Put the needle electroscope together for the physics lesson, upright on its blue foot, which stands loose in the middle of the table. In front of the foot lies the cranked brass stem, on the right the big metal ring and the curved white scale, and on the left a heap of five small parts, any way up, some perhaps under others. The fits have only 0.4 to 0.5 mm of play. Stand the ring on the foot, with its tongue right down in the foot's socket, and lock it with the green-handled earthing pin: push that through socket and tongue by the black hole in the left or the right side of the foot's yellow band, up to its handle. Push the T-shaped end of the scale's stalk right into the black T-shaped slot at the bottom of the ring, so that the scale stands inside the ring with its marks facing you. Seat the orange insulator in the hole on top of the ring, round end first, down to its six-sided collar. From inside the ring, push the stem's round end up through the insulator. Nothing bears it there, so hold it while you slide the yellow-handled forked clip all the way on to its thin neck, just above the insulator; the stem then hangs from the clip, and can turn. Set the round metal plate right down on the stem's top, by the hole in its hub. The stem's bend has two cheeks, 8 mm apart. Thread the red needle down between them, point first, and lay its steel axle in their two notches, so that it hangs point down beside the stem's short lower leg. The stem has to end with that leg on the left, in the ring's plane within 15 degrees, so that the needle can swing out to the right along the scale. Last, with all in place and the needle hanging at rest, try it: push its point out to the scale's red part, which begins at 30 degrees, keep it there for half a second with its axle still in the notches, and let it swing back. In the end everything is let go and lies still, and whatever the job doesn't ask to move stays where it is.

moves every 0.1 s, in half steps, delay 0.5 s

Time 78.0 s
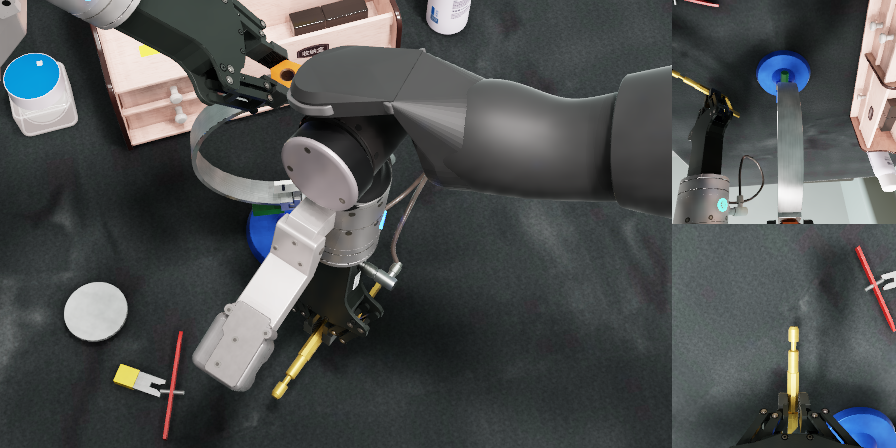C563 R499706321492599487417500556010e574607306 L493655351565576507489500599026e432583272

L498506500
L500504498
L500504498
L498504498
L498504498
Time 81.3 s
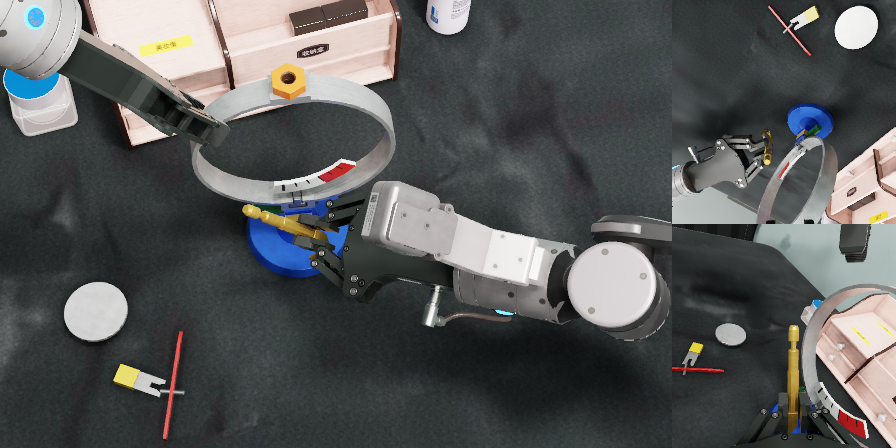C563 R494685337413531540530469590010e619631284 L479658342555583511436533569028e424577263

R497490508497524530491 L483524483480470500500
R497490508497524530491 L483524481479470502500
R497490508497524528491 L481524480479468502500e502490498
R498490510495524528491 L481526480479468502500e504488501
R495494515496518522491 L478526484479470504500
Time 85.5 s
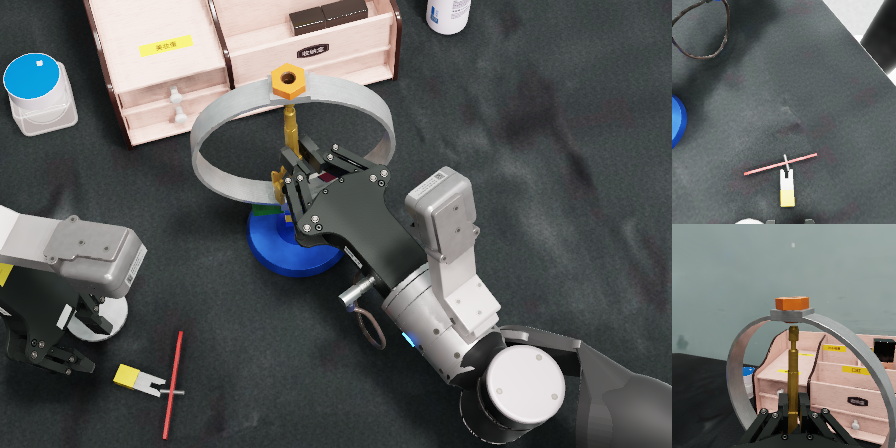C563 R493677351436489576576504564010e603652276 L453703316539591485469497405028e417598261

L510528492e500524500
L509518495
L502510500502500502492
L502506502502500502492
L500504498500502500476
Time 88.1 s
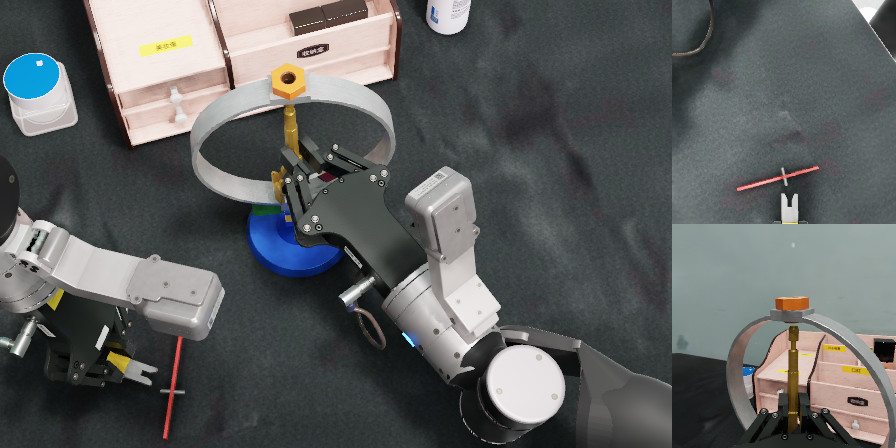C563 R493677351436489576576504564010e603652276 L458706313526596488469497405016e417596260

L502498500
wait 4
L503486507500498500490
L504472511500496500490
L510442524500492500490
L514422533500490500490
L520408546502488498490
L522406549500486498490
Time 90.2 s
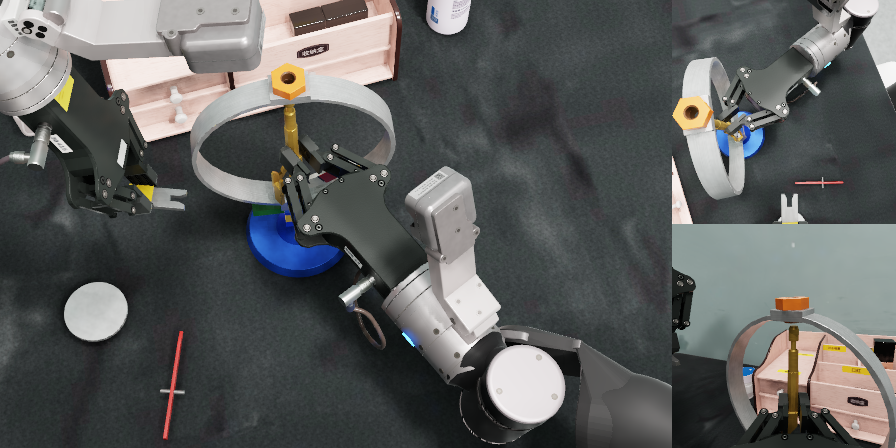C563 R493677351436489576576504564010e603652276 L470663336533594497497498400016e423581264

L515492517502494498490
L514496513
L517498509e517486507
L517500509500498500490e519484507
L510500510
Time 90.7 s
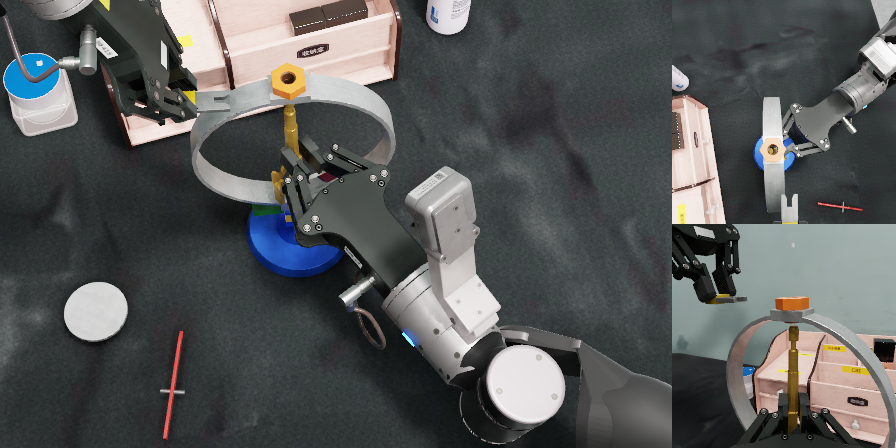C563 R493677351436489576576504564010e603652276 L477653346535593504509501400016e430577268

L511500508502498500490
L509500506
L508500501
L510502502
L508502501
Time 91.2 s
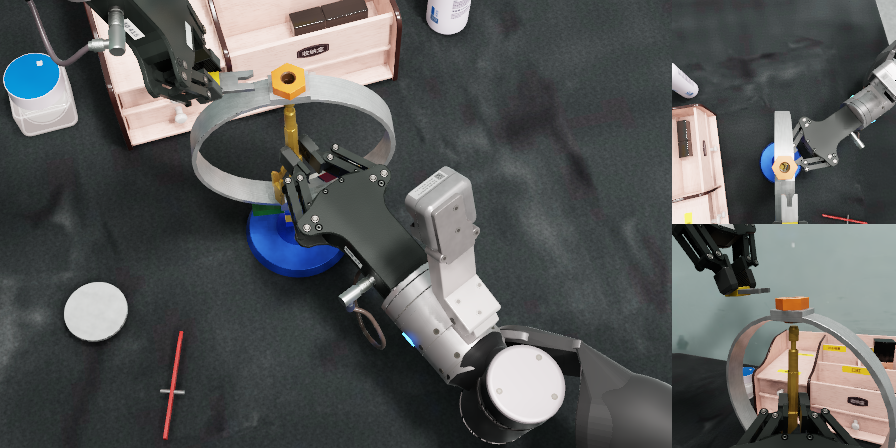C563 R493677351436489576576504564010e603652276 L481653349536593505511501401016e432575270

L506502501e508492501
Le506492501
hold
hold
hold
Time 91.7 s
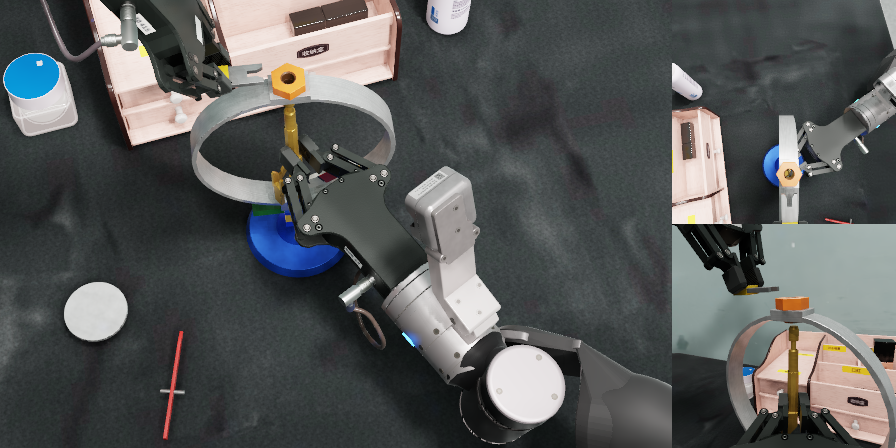C563 R493677351436489576576504564010e603652276 L483652349536593506512502401016e433575270

R500498500
R500498498502502502491
R500498500504504503491
R498502498506504501491
R500500498506504501491
R500500498
R500498498
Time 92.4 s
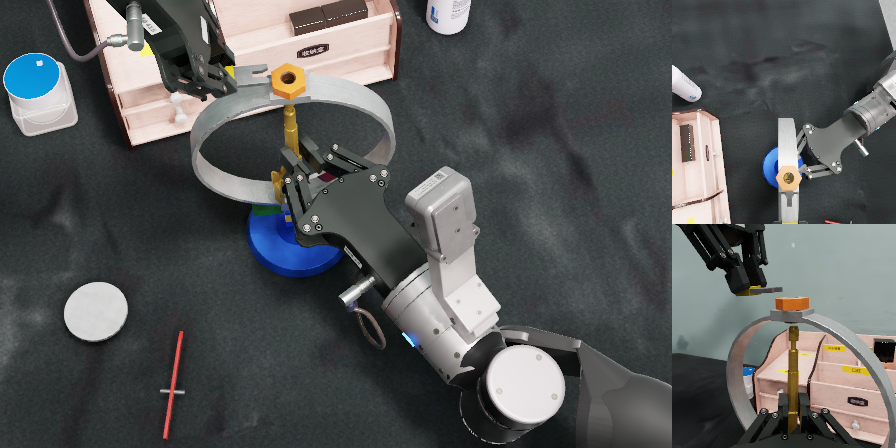C563 R493676351437488577577504564010e603652276 L483653349536593506512502401016e434574271

R502494498
R502492500502502500491
R504492503
R502490502504500501491
R502486502
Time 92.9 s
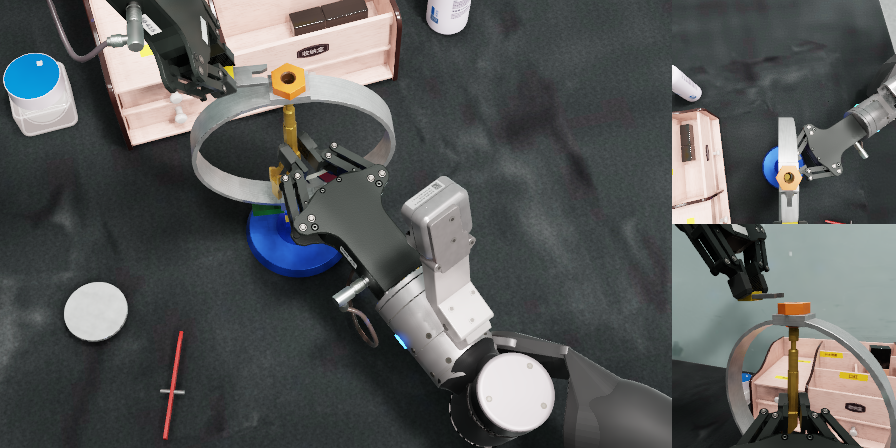C563 R492676351438485577578503563010e601653275 L483653349536593506512502401015e434574271

R501484504506500501491
R501484504506500501491
R503486505506502501491
R501484504506502501491
R500488502
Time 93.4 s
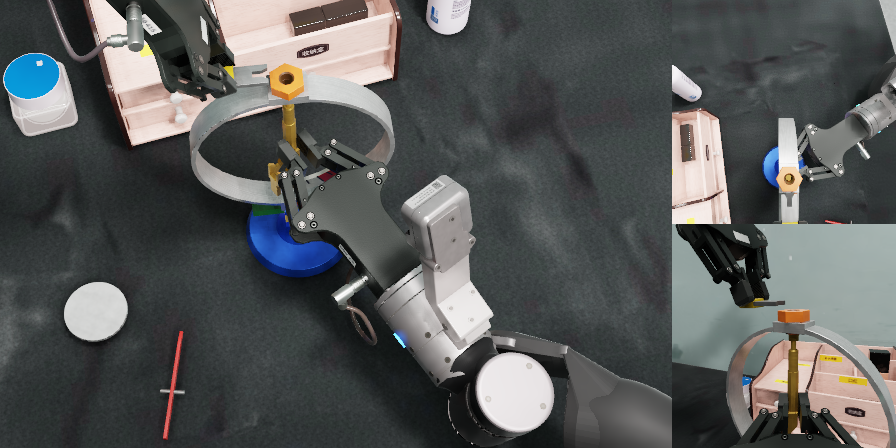C563 R492673351439484577578502562010e602653276 L483653349536593506512502401015e434574271

R500488502
R502484500
R504486503502500500491
R504488503
R502486502
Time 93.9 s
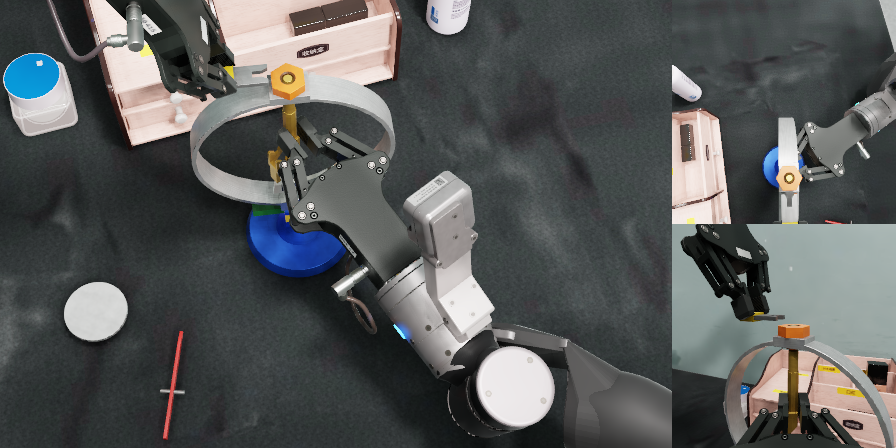C563 R492670352439480577578500562010e602652276 L483653349536593506512502401015e434574271

R502490502
R504492503
R506492501
R506492503
R504494503
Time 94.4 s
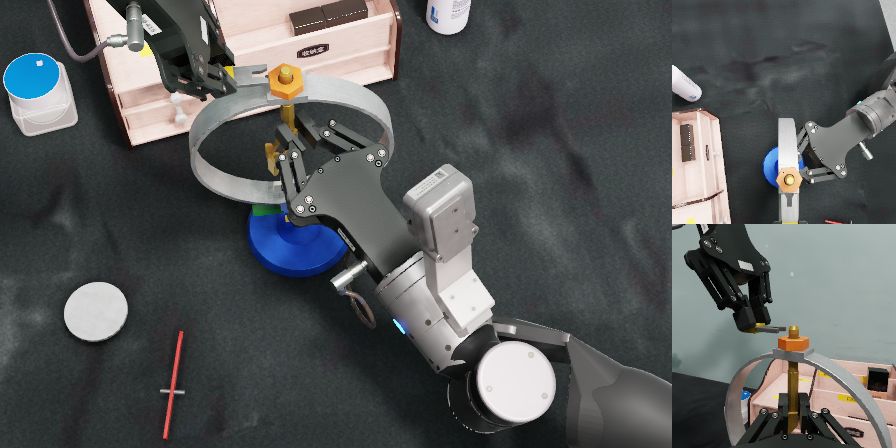C563 R492667352439480576578500563010e602652277 L483653349536593506512502401015e434574271

R504498503
R504498503
R504500503
R504500503
hold
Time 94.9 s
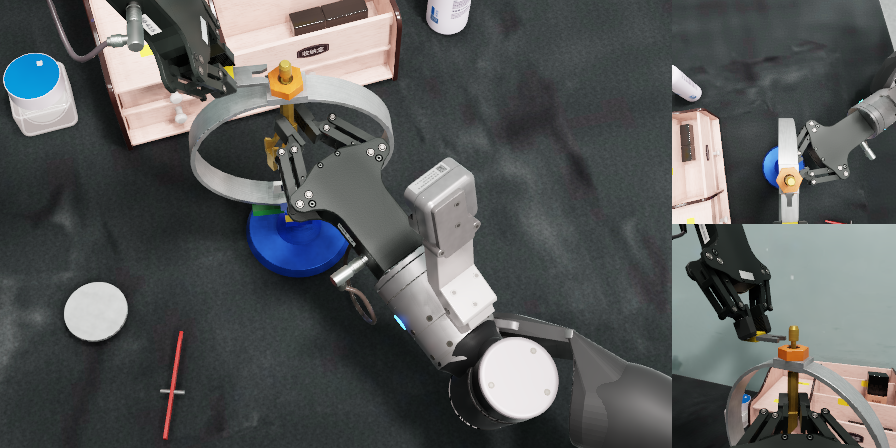C563 R492666352439480576578500563010e603651277 L483653349536593506512502401015e434574271

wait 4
L502500500
L504502501
L506504499498500498490
L506504499
L508504499496500497490e513496506
L508502499e515494507
L502502500
L504500499
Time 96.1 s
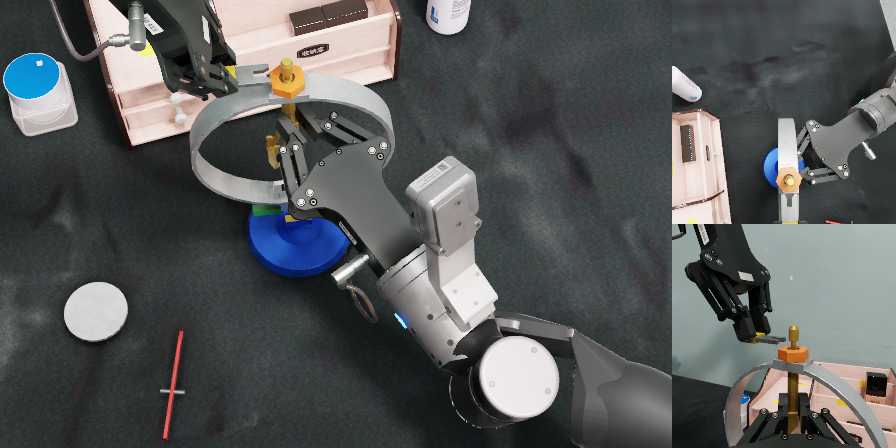C563 R492666352439480577578500562010e603651277 L484653350536593506512502401015e435574271

L504500499
L506500499
L506500499
L508500499
L512500500
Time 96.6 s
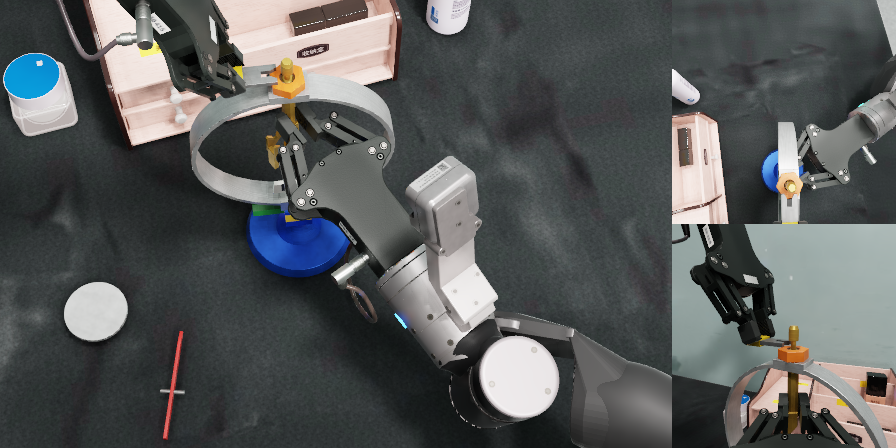C563 R492666352439480577578500562010e603651277 L485653350537593505512501401015e436574272

L514498500e513492504
L514498500e513490504
L508500501
L508500501
L506500499
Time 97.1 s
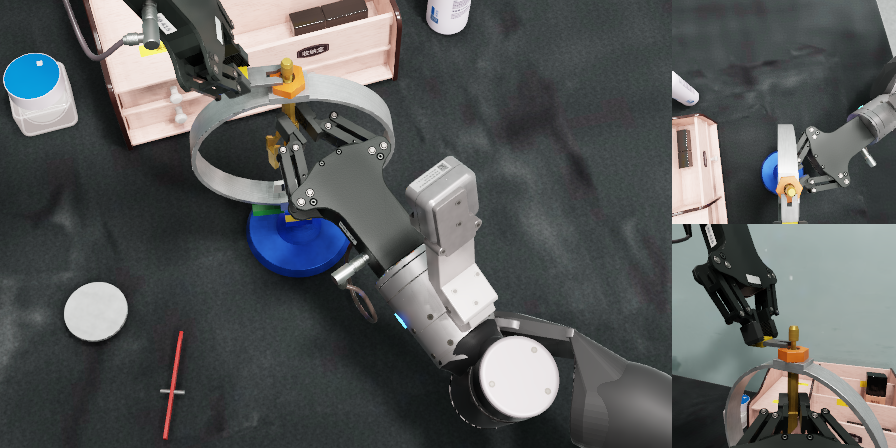C563 R492666352439480577578500562010e603651277 L486653350537593505512501401015e437573272

L504500499
hold
hold
hold
hold
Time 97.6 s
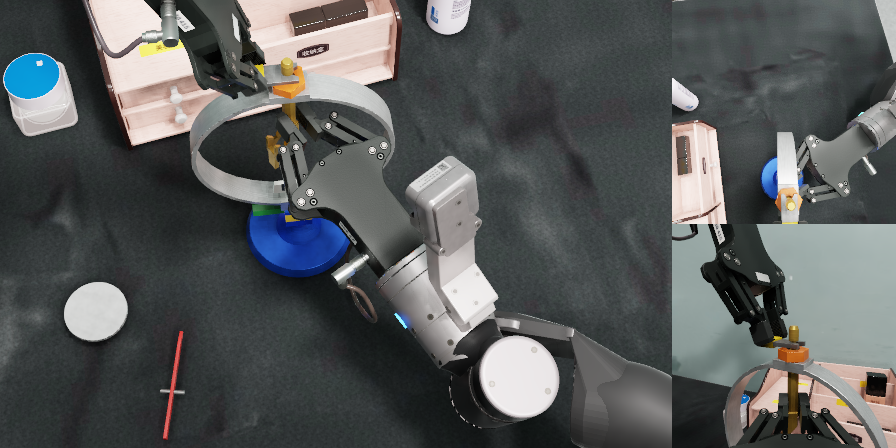C563 R492666352439480577578500562010e603651277 L489653350537593505512501401015e439572273

L502500500
R500502500 L502502500
R500504500
R498506500 L500504500
R498506498
R498506498 L500504498
R498504498
R498504498
R498504498
R498504498
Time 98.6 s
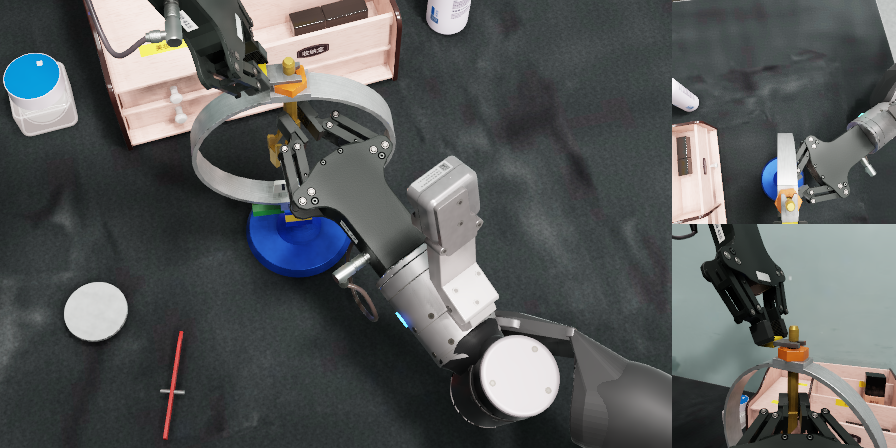C563 R493666353439479577578500562010e603651277 L489653350537593505512501401015e439572273

R498502498
hold
hold
L500500500500500500514
L500500500500500500509
L500500500500500500506
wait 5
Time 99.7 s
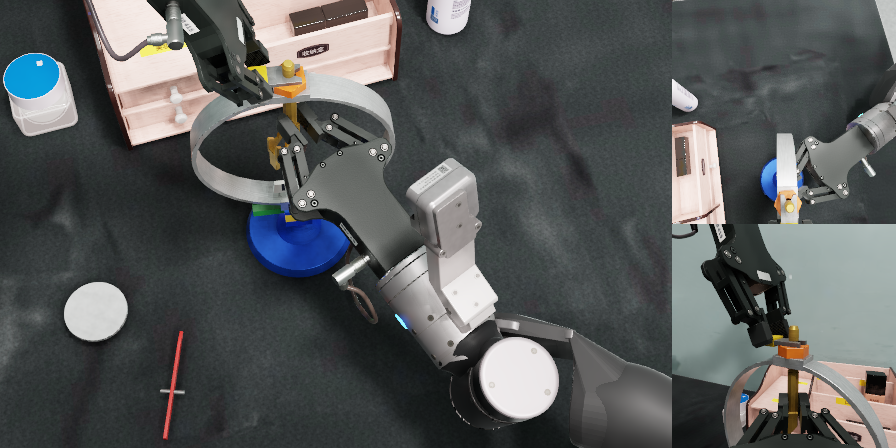C563 R492666352439480577578500562010e603651277 L489654350537593505512500401024e439572273

L498494502
L496488499
L486476498
L478468496
L461492489
L449518481
L447542476500500502540
L455552478500502502540
L458558474500502502531
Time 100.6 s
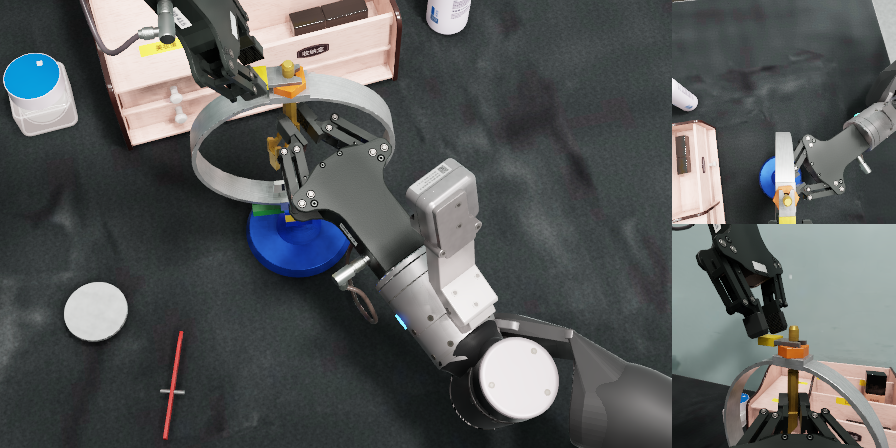C563 R492666352439480577578500562010e603651277 L487650349538592505512500401024e437572272

L469540482500500502512
L469540482
L463548481
L456560476500502502500e466538486
L471540483e473532489
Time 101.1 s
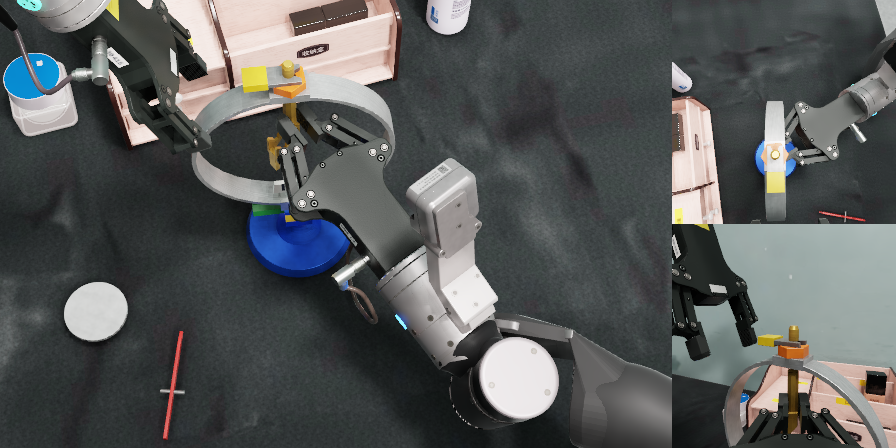C563 R492666352439480577578500562010e603651277 L476659344537593505511501401063e431573268

L477538484
L467546482
L456560474498502502500
L469542480
L468540484e480530488
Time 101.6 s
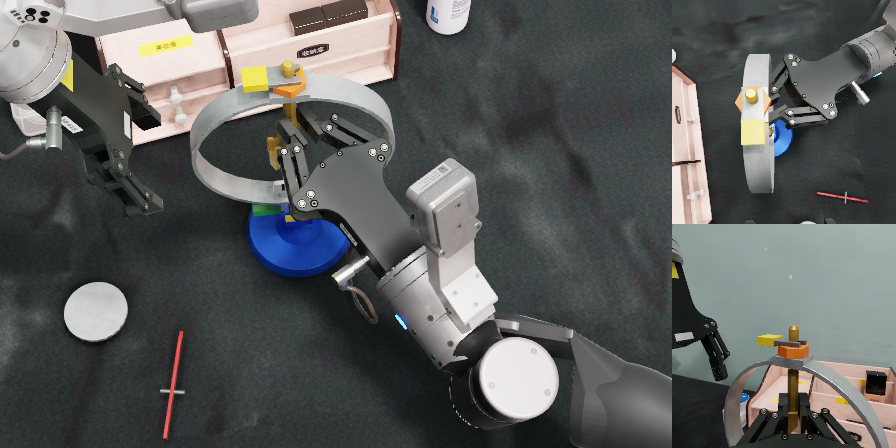C563 R492666352439480577578500562010e603651277 L467671340535593504510501400066e425579265

L460548483e477536484
L458556476
L472538485
L472534487500502502500
L472536487
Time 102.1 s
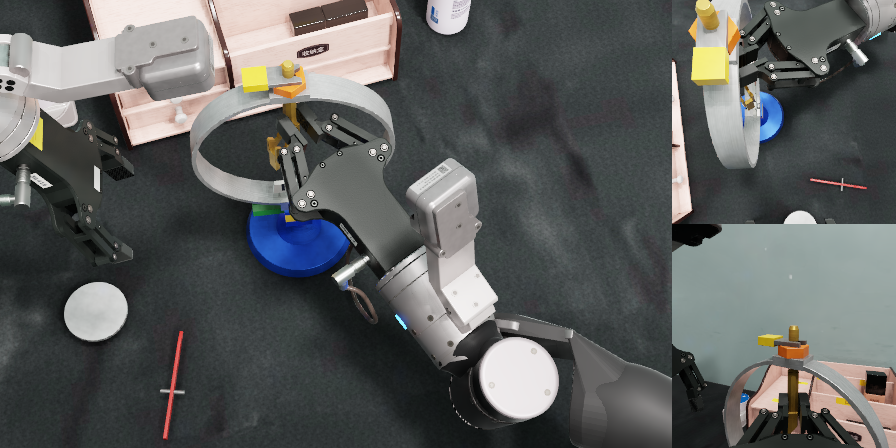C563 R492666352439480577578500562010e603651277 L459681336535594504508501400066e421584263

L470538487e486526487
L474530487e488526488
L483522491
L487516494
L489512496
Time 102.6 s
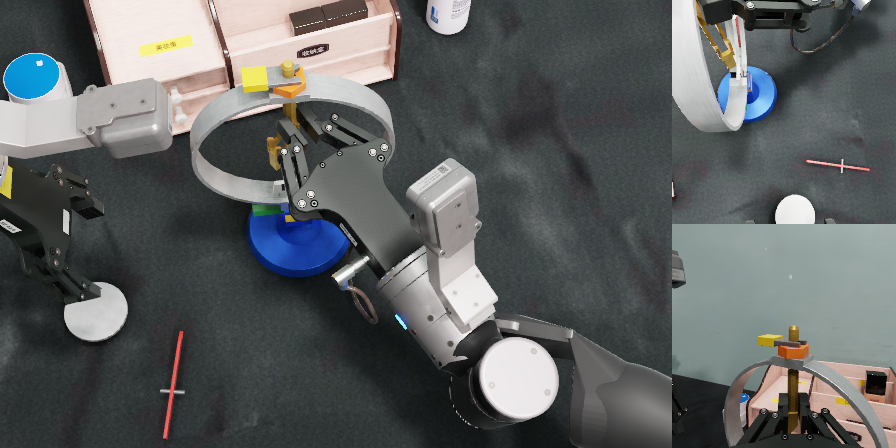C563 R492666352439480577578500562010e603651277 L452692331535594503507501400066e417590260

L487512496
L487512496
L487512496
L489512496
L489512496
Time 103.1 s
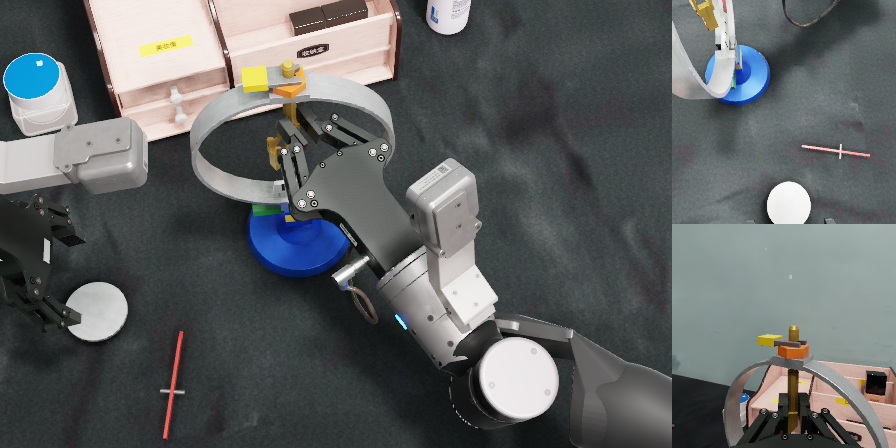C563 R492666352439480577578500562010e603651277 L448697329535594503507501400066e416594259

L492508499
L494504499
hold
hold
L500512500502502502500
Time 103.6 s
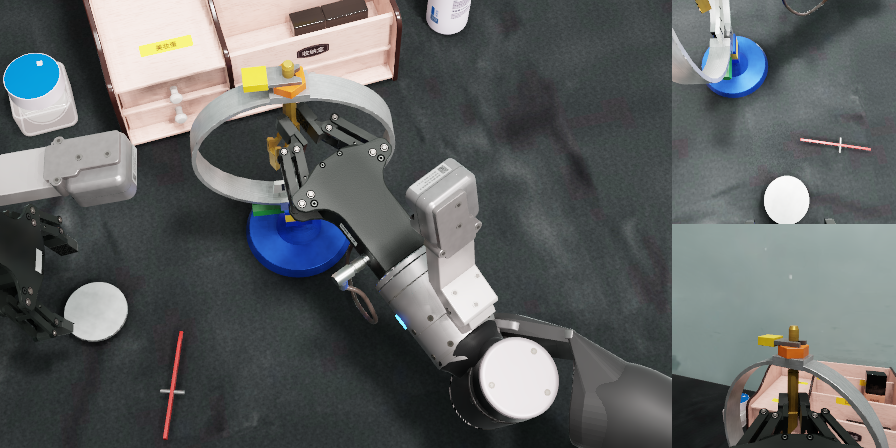C563 R492666352439480577578500562010e603651277 L446700328535594503507501400066e415595258

L504522501
L514540499
L518552501
L516548499
L514540499
L512528500
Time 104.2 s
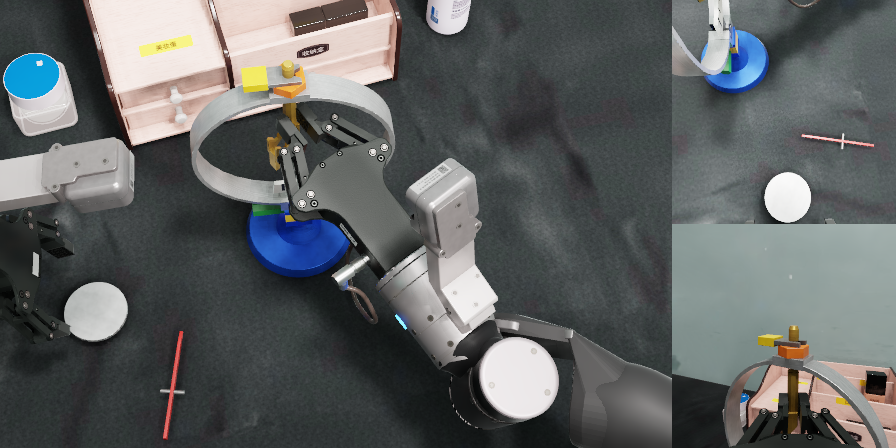C563 R492666352439480577578500562010e603651277 L446702328534594504507502400066e416597259

L510518500
L506508503498502500493
L504502503498502500493
L502500502500500500460
L502500500500500500460
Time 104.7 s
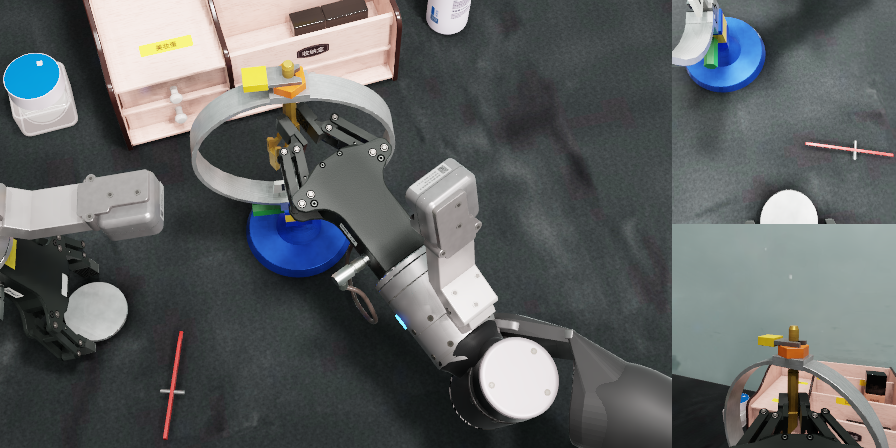C563 R492666352439480577578500562010e603651277 L449713328534594503506501400066e418602262

L502500500500500500460
L502498500500500500460
L502498500500500500460
hold
hold
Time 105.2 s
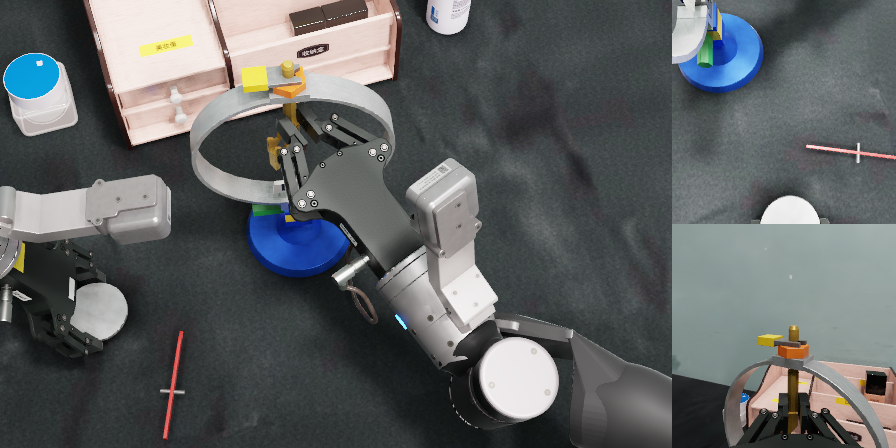C563 R492666352439480577578500562010e603651277 L449714329534594503506501400055e419603263

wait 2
L500492500
L500486500
L498468502
L498454502
L497456504e483484481
L498464502e485490483
L500480502
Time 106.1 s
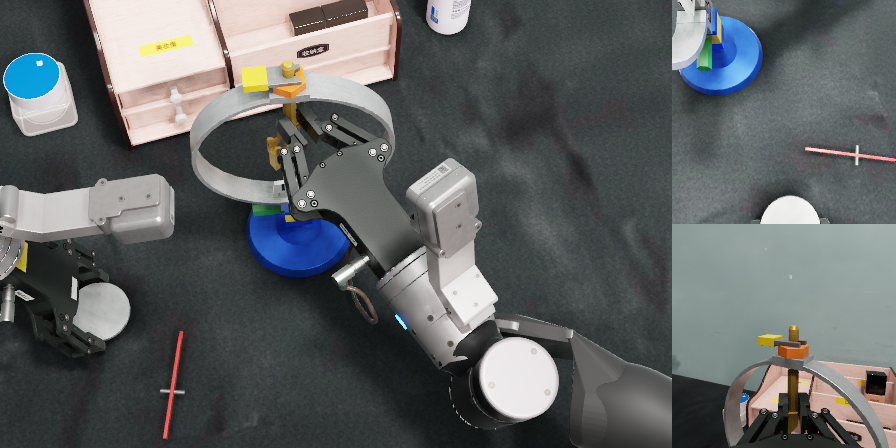C563 R492666352439480577578500562010e603651277 L450713328534594502506501400055e419602263

L498492500
hold
hold
hold
hold
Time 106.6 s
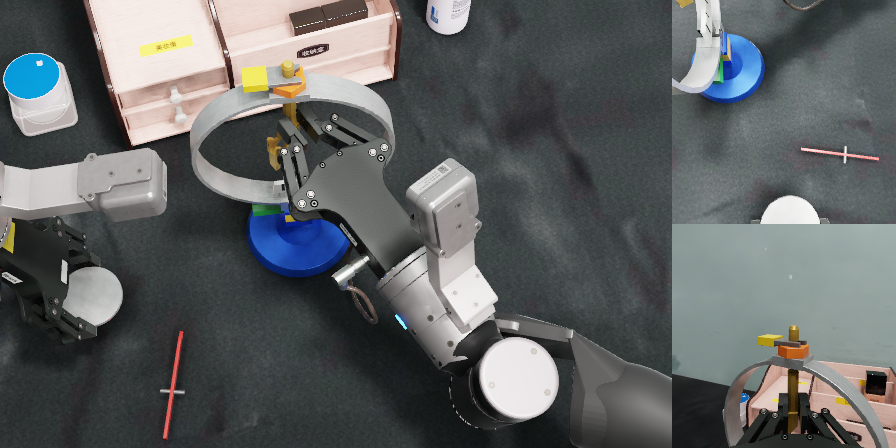C563 R492666352439480577578500562010e603651277 L450704328534594502506500400055e416599260

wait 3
L506486503
L511470506502498500490
L526440513504494501490
L536418516504490501490
L544402524506490499490
L546398526506490499490
L548398527506490499490
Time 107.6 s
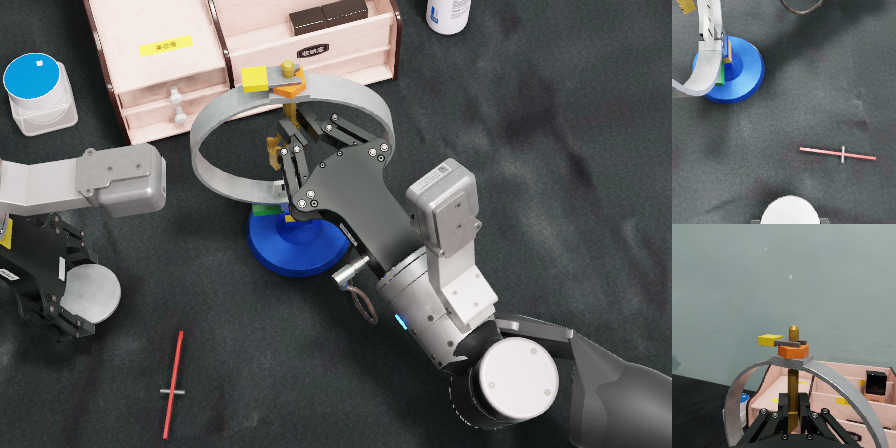C563 R492666352439480577578500562010e603651277 L450701329533594503506501400055e416596259

L552400526504490499490
L554404526504488501490e509476504
L560404529504490501490e514478511
L568408530502490498490
L569412533502488498490
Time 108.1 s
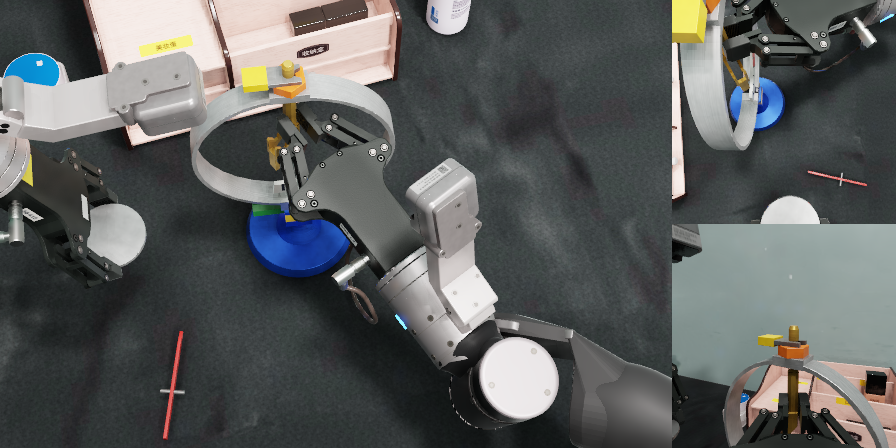C563 R492666352439480577578500562010e603651277 L460678334532594510517504402055e416587257

L573420535500486500490
L579426536500486500490
L567452532498490500490
L548476527498494500490
L535492518498494500490
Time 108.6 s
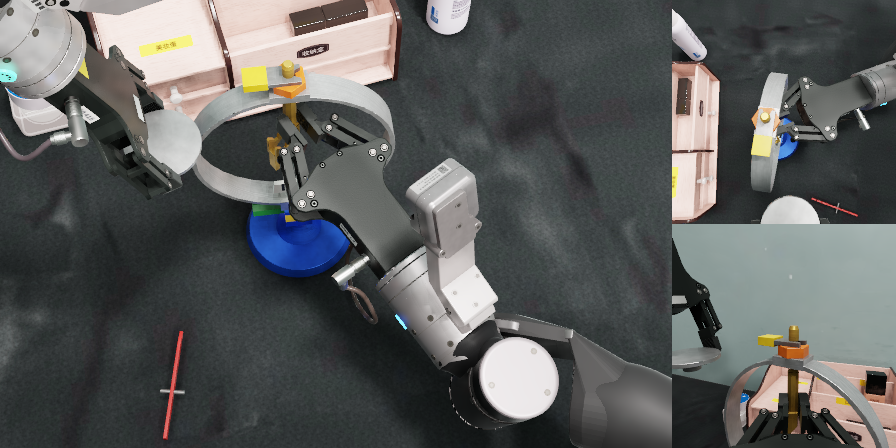C563 R492666352439480577578500562010e603651277 L475655341531594515529505405055e420580260

L530494513
L525496510498496500490
L519504509
L515510507
L511514506
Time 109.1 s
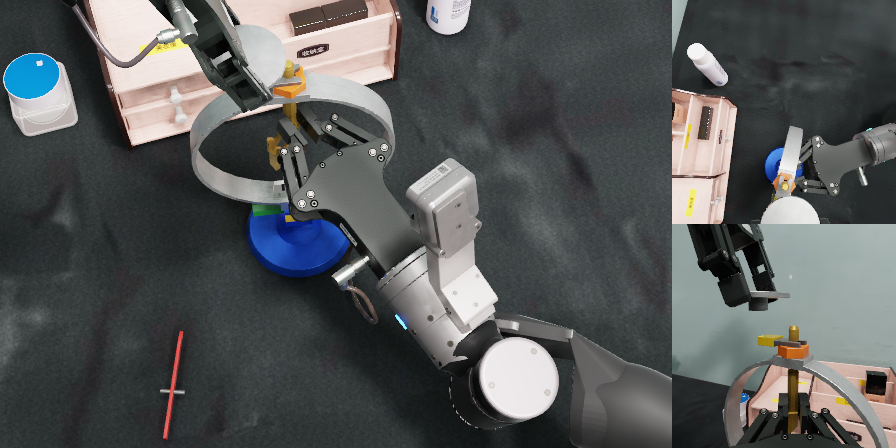C563 R492666352439480577578500562010e603651277 L489644348529594516538504408055e430575268

L513512506498498500490
L511510504
L508510503
L502512502
L502508500
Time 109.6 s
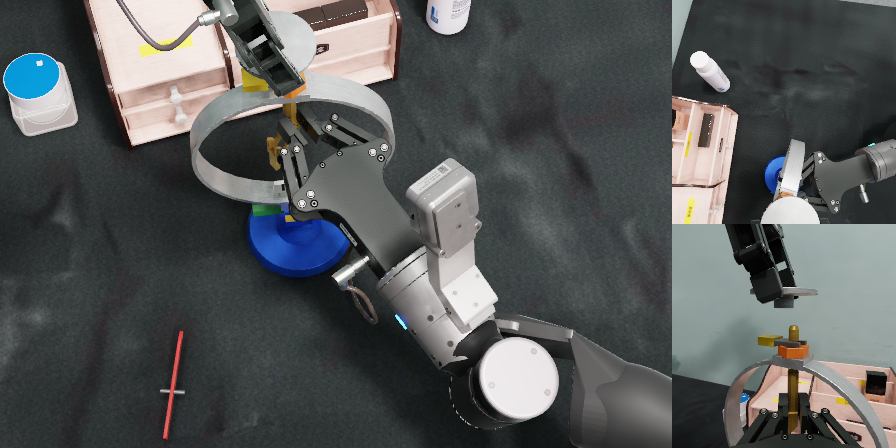C563 R492666352439480577578500562010e603651277 L493644350529594516540503408055e433576270

L502504500
L502504500
L504504501
L504502501
L502502498
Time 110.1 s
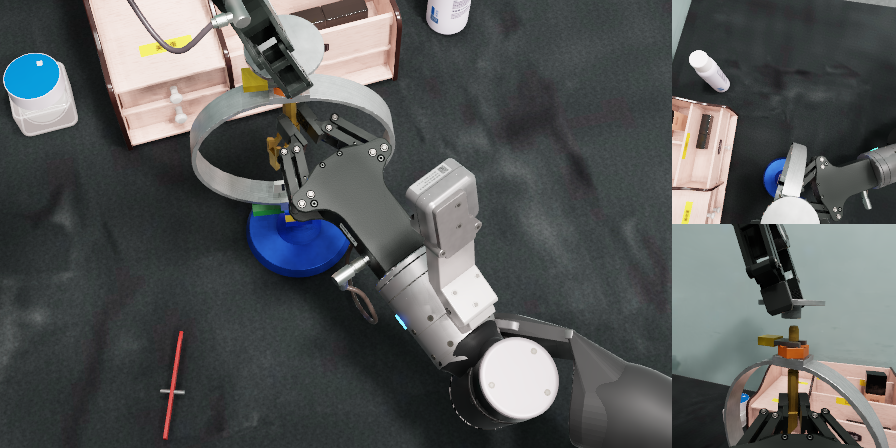C563 R492666352439480577578500562010e603651277 L494646350529595515541502409055e434577272

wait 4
L502500500
hold
L502502502
L502502502500500498490
hold
L500502502
hold
L498504502
L500504502
L500504500
L500506500
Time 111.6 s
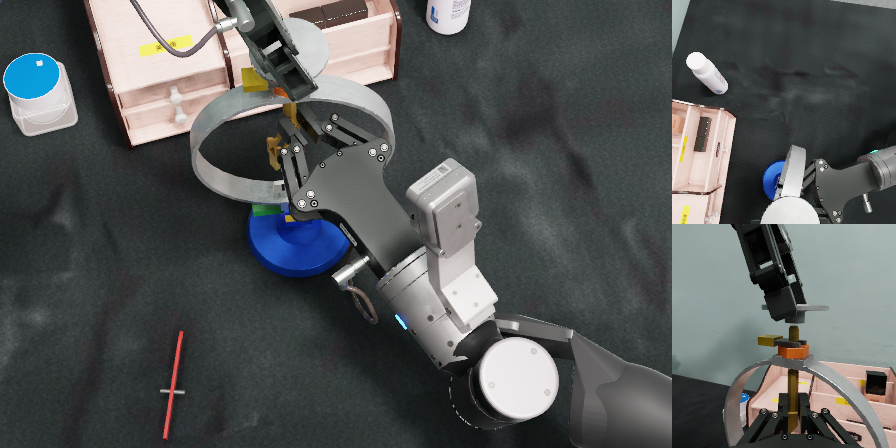C563 R492666352439480577578500562010e603651277 L494647350530594515541502409055e434577272

L500508500
L500510500
L500512500e500496498
L500512500e500496498
L498514498
L500508498
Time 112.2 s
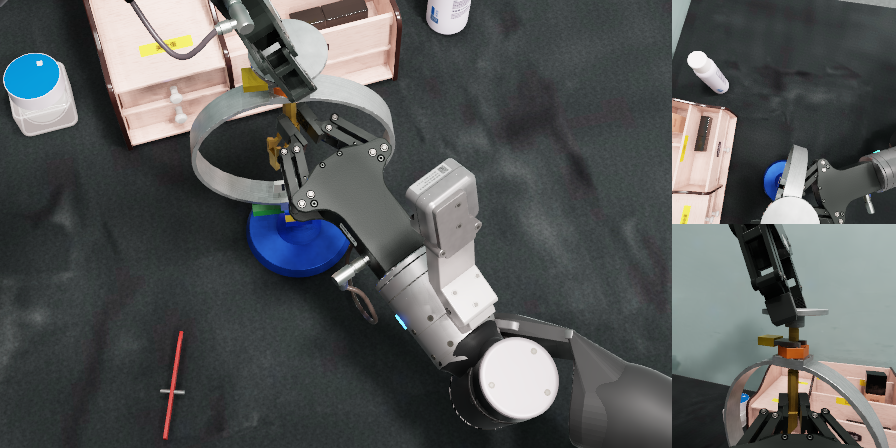C563 R492666352439480577578500562010e603651277 L494648351530594515541502409055e434578272

L500506498
L500504498
L500504498
hold
hold
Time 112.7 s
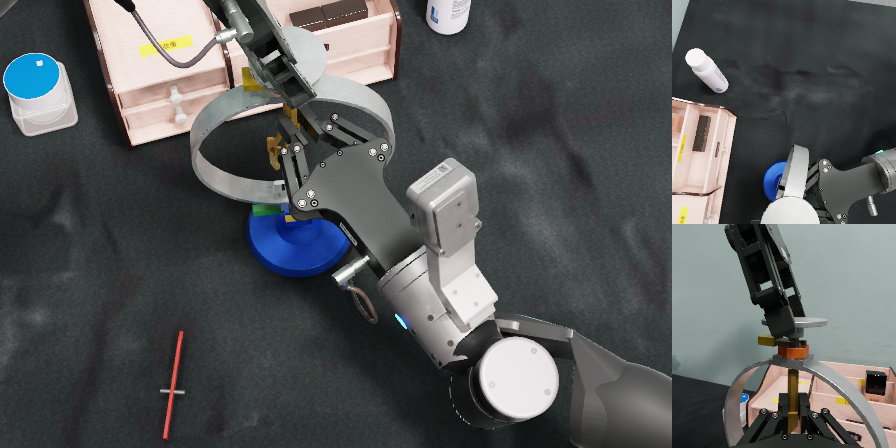C563 R492666352439480577578500562010e603651277 L494650351530594516541502409055e434578272

hold
hold
hold
L500502500
hold
L500500500
L500500500500500500514
L500500500500500500508
L500500500500500500506
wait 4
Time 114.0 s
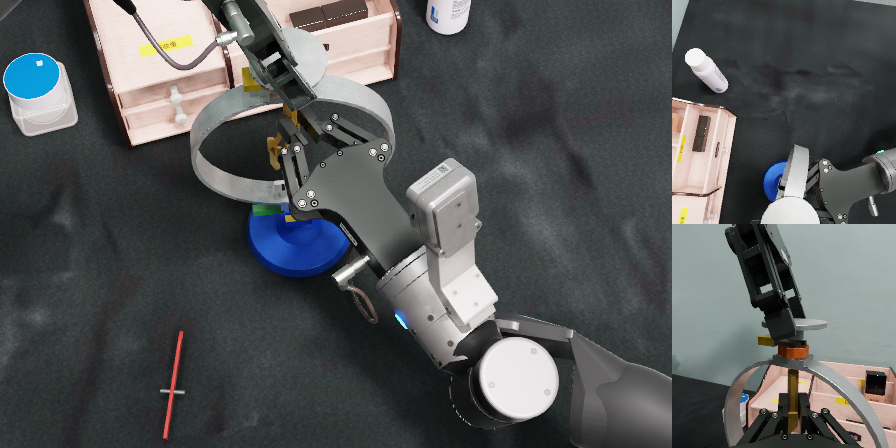C563 R492666352439480577578500562010e603651277 L494651351530594515541502409063e434578272

hold
L498494500
L496488497
L487476494
L479466490502502500500
L459486480505508505500
L444508470505514507500
L444532464503518509460
L451542467505520509460
L453548465503520507464
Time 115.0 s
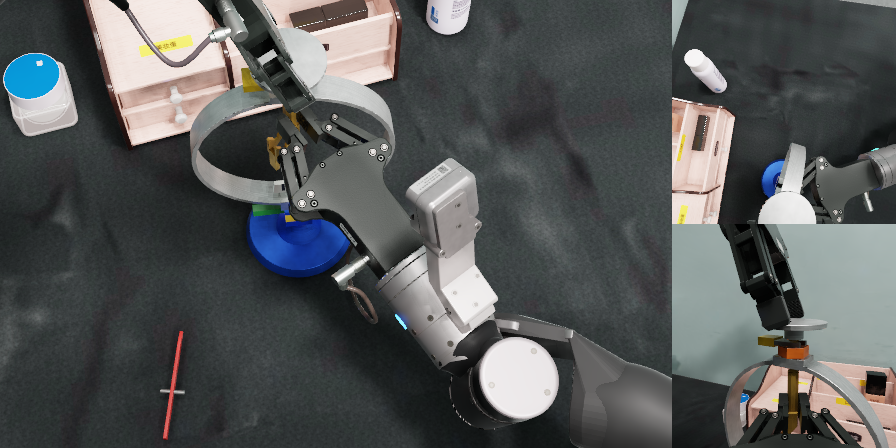C563 R492666352439480577578500562010e603651277 L492647349530594515540502408063e432577270

L469530478501510504483
L472534477501514506493
L466544472505524509500
L464544471501520506500
L469544470501524506500
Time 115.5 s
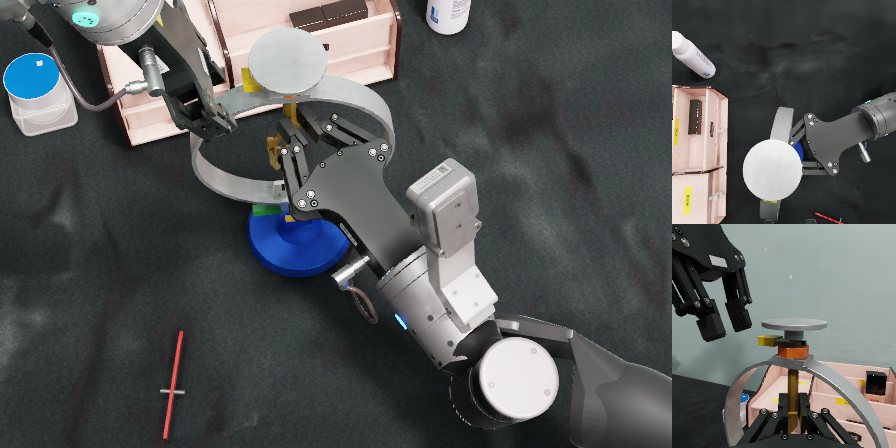C563 R492666352439480577578500562010e603651277 L480654342527595515524509403021e424576263

L467550468503534509500
L469552466501536508500
L475550469501536508500
L481546472501536508500
L483542473501536508500
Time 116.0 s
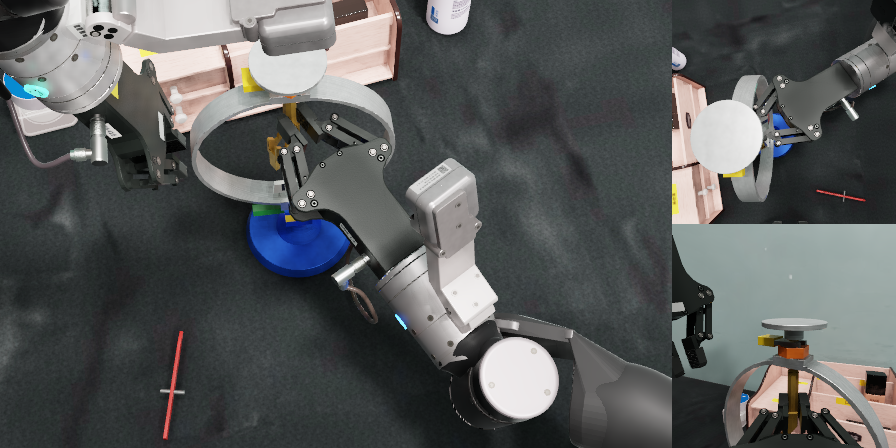C563 R492666352439480577578500562010e603651277 L472663336523596514504513401015e420578259

L486538477501536506500
L487538479501536506500
L489538482501534506500
L493536482501536506500
L495532483501538506500
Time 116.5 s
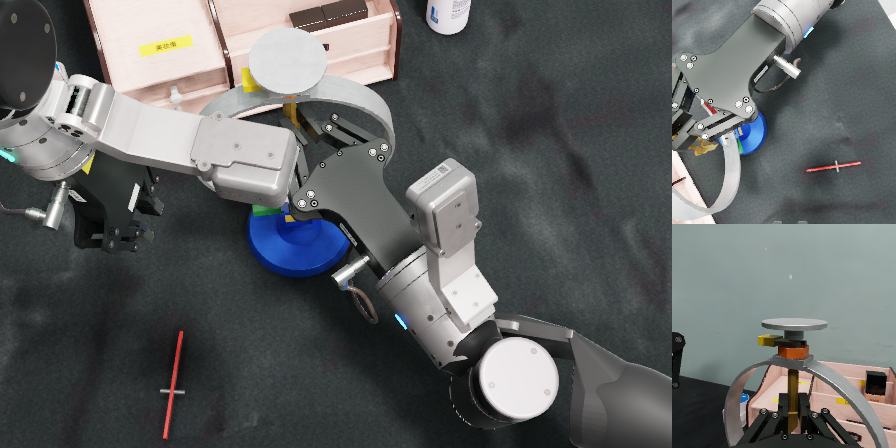C563 R492666352439480577578500562010e603651277 L466675329520598508469514406015e418580258

L497532485501536506500e501518506
L499532486503536507500e501520506
L502530486501536504500
L502528486501538504500
L500530488501536504500
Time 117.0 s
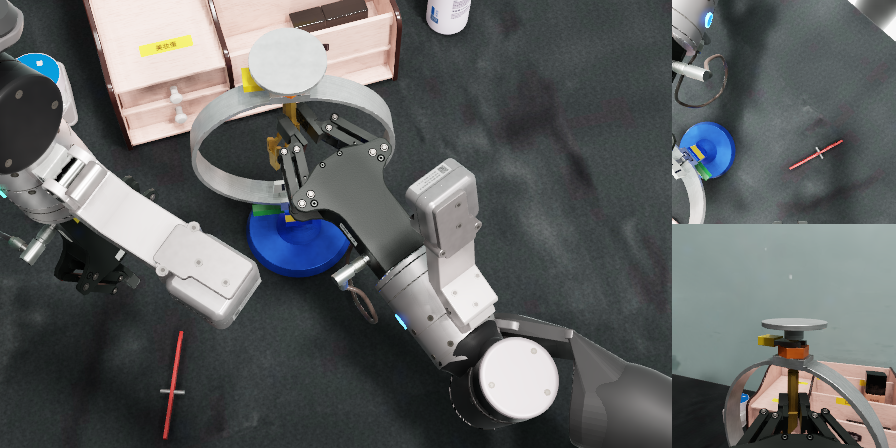C563 R492666352439480577578500562010e603651277 L464683324516599503438513422015e418582260

L502530486501536504500
L502528486501538504500
L504528487501538504500
L506528487501536504500
L506526489501534504500
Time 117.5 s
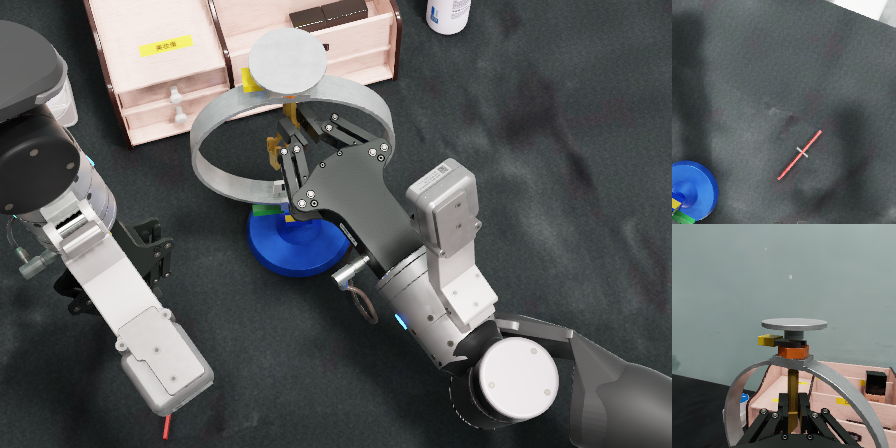C563 R492666352439480577578500562010e603651277 L464691321512599501415511448015e420585262

L508524489501532504500
L508518491502522502500e499518504
L508514491500518500500e498516502
L507512493500518500500
L507514497502518502500
